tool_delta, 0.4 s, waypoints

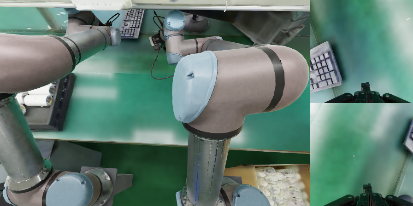R 27 678 652, -12 88 45, -35 -46 81, 1. L -285 683 706, 16 93 33, -43 37 -82, 1. Camera 768, -3 91 40, 100 3 0

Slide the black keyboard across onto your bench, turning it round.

R530644596496506548499 L438382559500507461499
